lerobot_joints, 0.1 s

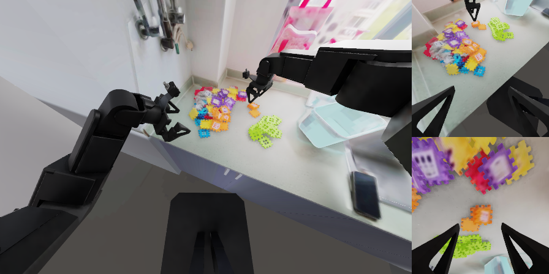R joints -78 23 102 -39 -87 24 72, 710 -237 62, -3 -2 -100, 67 -74 -1, 77. L joints 19 -31 -19 120 56 -22 -79, 469 107 164, 33 -63 -70, -89 -46 0, 99. Torso joints 41. Base. Camera 218 23 482, 51 0 -86, 1 -100 1
{"right_j1.pos": -77.9, "right_j2.pos": 22.7, "right_j3.pos": 101.5, "right_j4.pos": -39.0, "right_j5.pos": -87.2, "right_j6.pos": 24.0, "right_j7.pos": 71.7, "right_grip.pos": 77, "left_j1.pos": 18.8, "left_j2.pos": -30.9, "left_j3.pos": -18.9, "left_j4.pos": 120.0, "left_j5.pos": 56.5, "left_j6.pos": -22.1, "left_j7.pos": -79.5, "left_grip.pos": 99, "t1.pos": 41.3, "forward.pos": 0.0, "left.pos": 0.0, "turn_left.pos": 0.0}

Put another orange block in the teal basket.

{"right_j1.pos": -76.2, "right_j2.pos": 20.8, "right_j3.pos": 102.0, "right_j4.pos": -35.3, "right_j5.pos": -86.2, "right_j6.pos": 26.1, "right_j7.pos": 70.0, "right_grip.pos": 78, "left_j1.pos": 18.8, "left_j2.pos": -30.9, "left_j3.pos": -18.9, "left_j4.pos": 120.0, "left_j5.pos": 56.5, "left_j6.pos": -22.1, "left_j7.pos": -79.5, "left_grip.pos": 99, "t1.pos": 41.3, "forward.pos": -0.2, "left.pos": -0.1, "turn_left.pos": 0.0}
